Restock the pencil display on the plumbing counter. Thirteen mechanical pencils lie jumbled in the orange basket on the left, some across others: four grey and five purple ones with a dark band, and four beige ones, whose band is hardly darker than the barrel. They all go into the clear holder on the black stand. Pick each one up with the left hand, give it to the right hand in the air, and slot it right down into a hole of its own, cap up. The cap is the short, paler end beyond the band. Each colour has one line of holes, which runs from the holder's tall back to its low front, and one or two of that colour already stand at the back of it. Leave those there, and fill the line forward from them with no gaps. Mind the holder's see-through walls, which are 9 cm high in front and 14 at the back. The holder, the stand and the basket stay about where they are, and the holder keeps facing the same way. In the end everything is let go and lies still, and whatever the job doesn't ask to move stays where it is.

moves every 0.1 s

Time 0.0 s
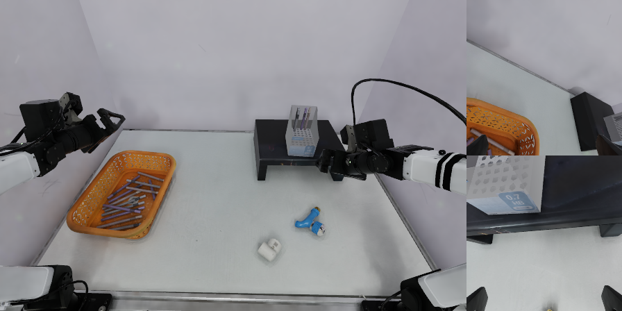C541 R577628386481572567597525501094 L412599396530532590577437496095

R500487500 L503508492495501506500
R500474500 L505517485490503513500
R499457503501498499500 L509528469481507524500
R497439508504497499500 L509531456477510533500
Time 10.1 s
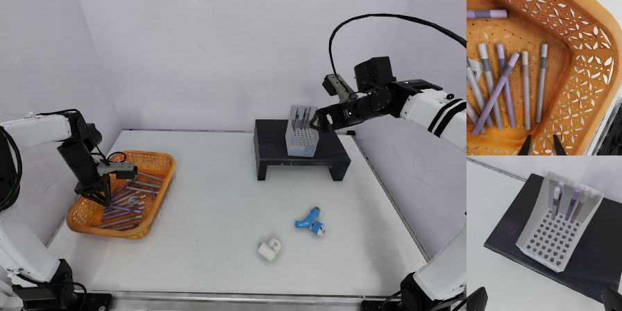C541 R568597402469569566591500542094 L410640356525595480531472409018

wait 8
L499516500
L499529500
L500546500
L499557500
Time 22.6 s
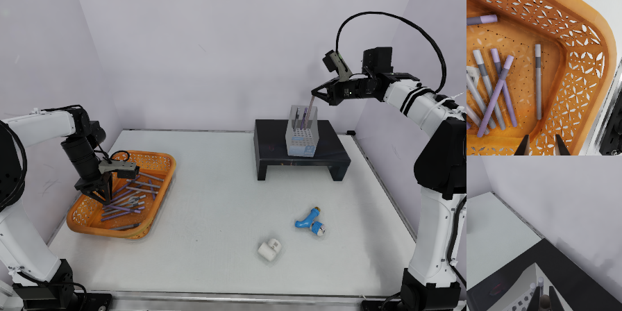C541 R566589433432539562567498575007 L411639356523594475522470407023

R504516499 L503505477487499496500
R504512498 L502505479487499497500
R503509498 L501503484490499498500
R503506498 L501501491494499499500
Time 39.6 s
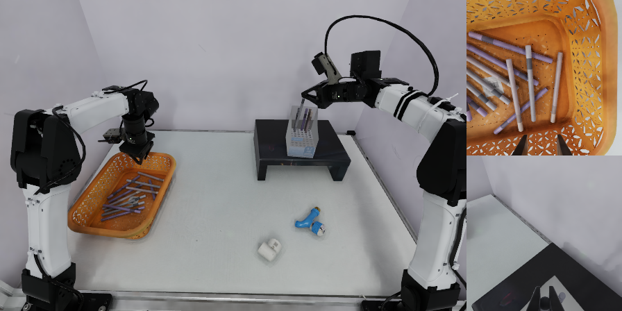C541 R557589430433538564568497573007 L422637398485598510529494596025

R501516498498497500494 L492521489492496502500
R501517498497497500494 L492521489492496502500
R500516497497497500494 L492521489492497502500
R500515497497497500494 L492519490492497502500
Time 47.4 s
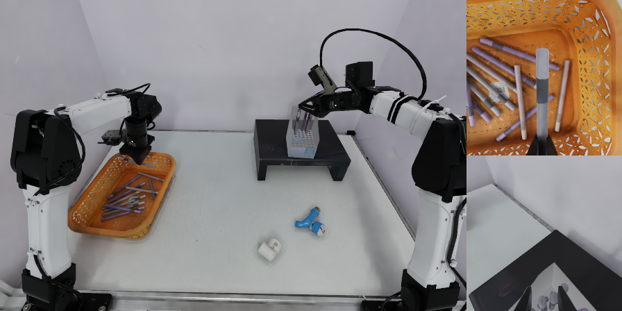C541 R558598431432543560567502574026 L422634397476596512527495596007

R491464490497499501526 L529435497510524514494
R482471477495498503517 L540455501512534508494
R475479467492498504500 L548460508516542503494
R463489453489496506500 L555460512521547499494
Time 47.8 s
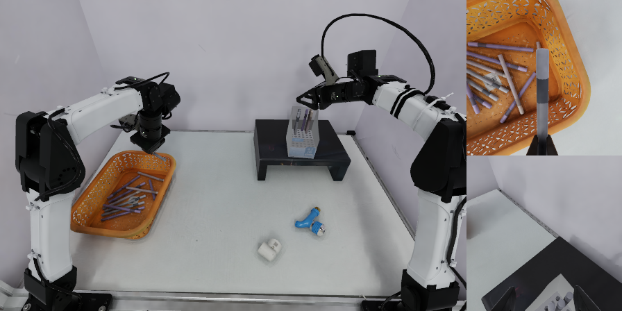C541 R556591430432543559567504574048 L434624396474593525551491586007

R456488441489496507500 L561462514524550498494
R453485434490496508500 L566466513527551498494
R453482433491497509500 L572469512529551498494
R453482436492497510500 L574471506531551498494
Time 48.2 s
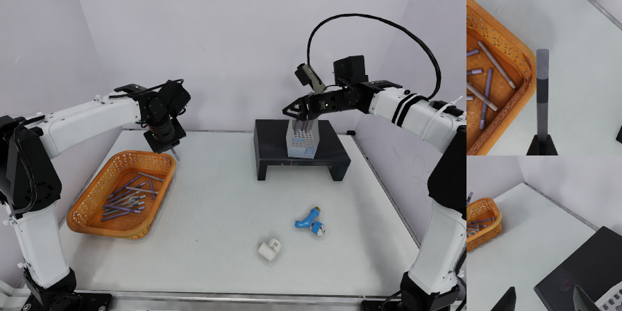C541 R539592409425547547560519577048 L453618396495586552586478546007

R453485439492498510500 L575469502534551498494
R454487441492498511500 L572467495538549498494
R453488442491499511500 L571464489541548497494
R455487446492499511500 L567462482544546497494
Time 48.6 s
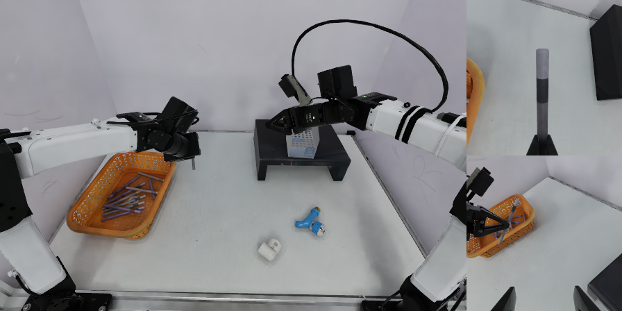C541 R526593392420546539555530578048 L469619391518574565597475503007

R456485451493500510500 L565460477547545496494
R458486465494501509500 L559459475547541495494
R460488476495502508500 L553457475546537494494
R462491493497503507500 L543454481539530492494
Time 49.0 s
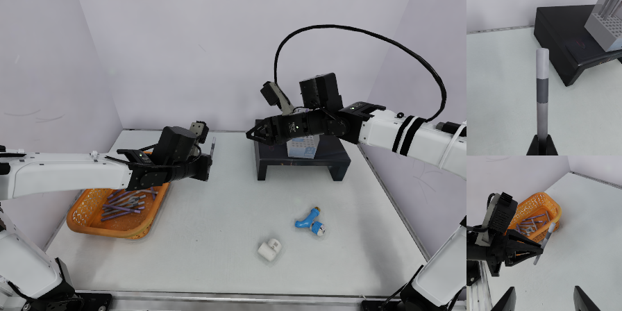C541 R510591377416544532550540577048 L485620380547551572587485453007

R461495505498503506500 L534454485534523491494
R461499517499503504500 L523454492525516491494
R462498523500503504500 L516459495519510491494
R468494521502503504500 L511464497514507492494
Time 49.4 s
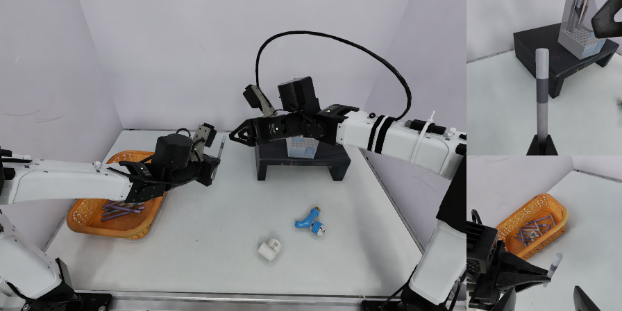C541 R500595380416544531550543575048 L490615378557537573580493441007

R473489517503502504500 L508469496511506493494
R482486510503502504500 L506474496509505493494
R488485506503501503500 L506476495507505494494
R493487502502501503500 L505478496506504494494
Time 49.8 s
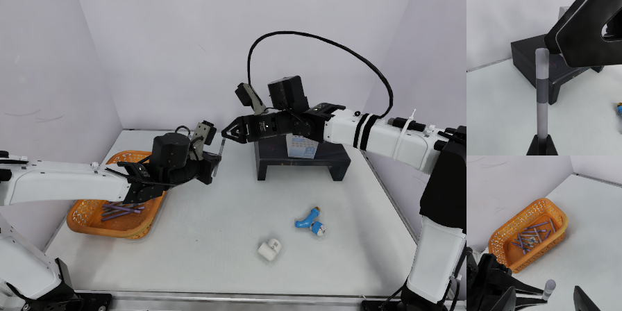C541 R495595383416543532550543575048 L491612378560532573578494438007

R494488501502501503500 L505483498505503495494
R495490501502501502484 L503490499503502497494
R495491501502501502484 L502498500
R495491501502500502489 L500502500
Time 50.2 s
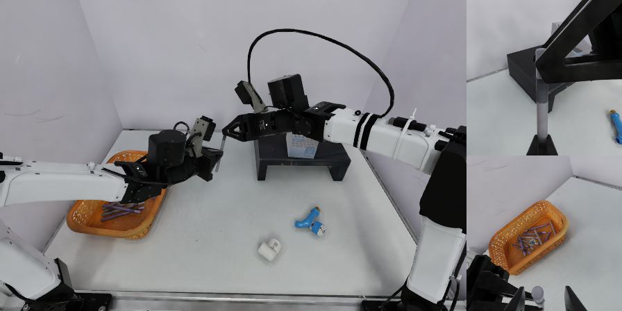C541 R495593383415542533550543575033 L492607377563526573577493436007

R496493501 L499504500
R498497501 L499504501
L499504501
L499502501
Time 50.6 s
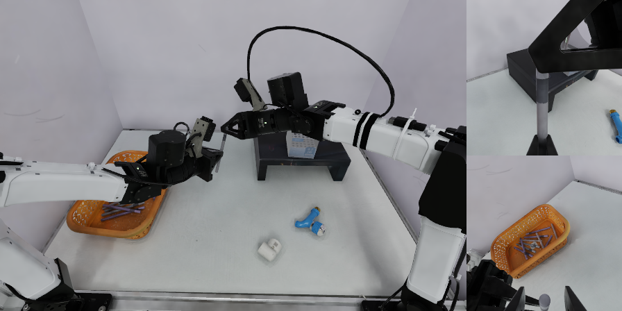C541 R494592384415540533550543575032 L492607377563527573576493436007

L499503501
L499502501
L499502501
L500502500
L500502500
L500502500
L499502501
L500502501
L500502500
L500502500
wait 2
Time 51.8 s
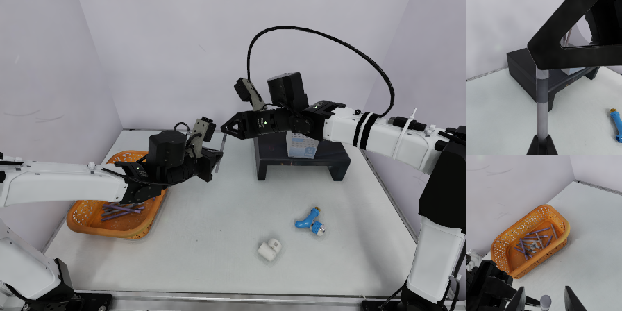C541 R494592384415540533550543575032 L492608377563527573576493436007

hold
hold
hold
R500501500499500500468
R500501500499500500468
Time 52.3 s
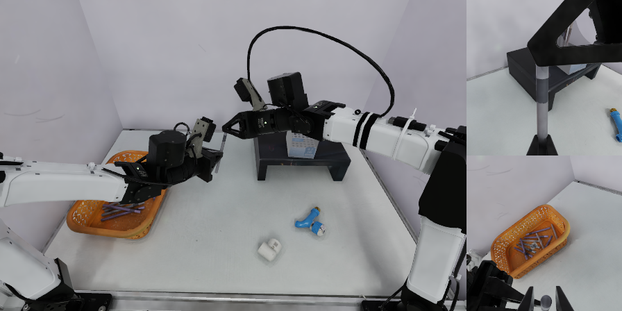C541 R494592384415540534550543575013 L492608377563527573577493436007

R500501500499500500483
R500501499500500500494
R500501499500500500494
R500501499500500500494
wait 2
L500500500500500500520
L500500500500500500520
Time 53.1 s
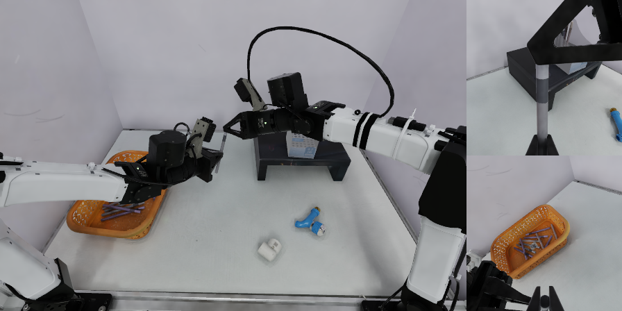C541 R494592384415540534550543575007 L492608377563528572577493436016

L501499500500500500518
L501499500
R500497500
R500497500
R500497500 L491494491
R500497500 L482488481
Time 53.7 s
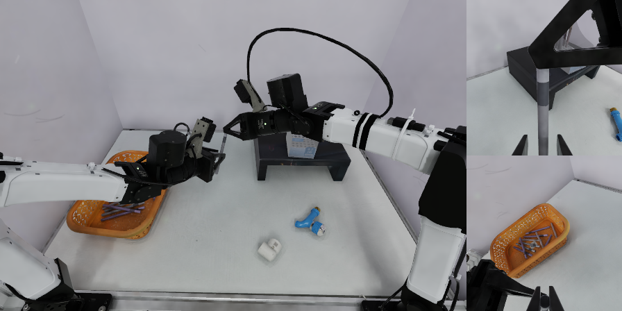C541 R494593384415541533550543575007 L492608377563528572577493436025

R515492504503501498494 L468492483500500508500
R531485507507503496494 L458497488501501516500
R558475513512505493494 L449518508500502530500
R582463516517507490494 L442543524499504544500
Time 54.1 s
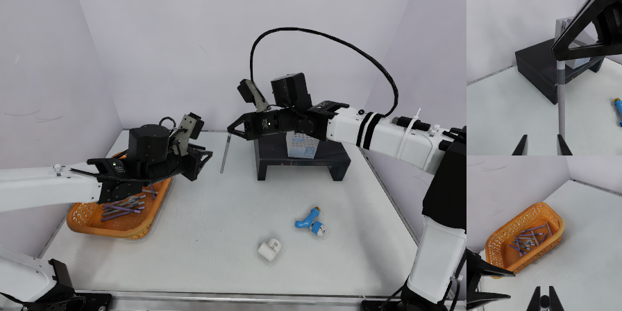C541 R500592386417542536553538576007 L481605375559534573577504436025

R599452519521508489494 L433558532496508554500
R602448517523508488494 L431557529494513557500
R596458514521506486494 L425554518489520557500
R590470513518504484494 L419553508484525555500
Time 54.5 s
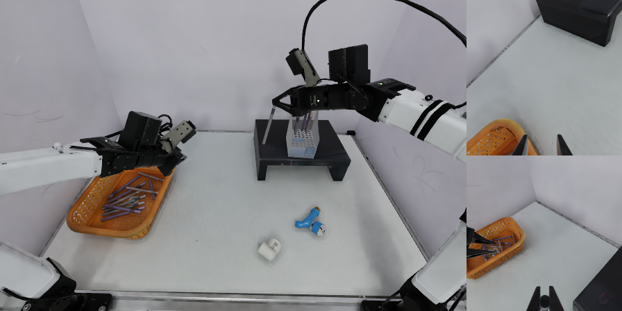C541 R530576395426538556564516575007 L459619387537563568563536432025

R578482524513502485494 L412549493478531550500
R569484534511501488494 L409546482472535546500
R550488546508498492494 L411539464467539537500
R534502556504496495494 L415532452463542529500
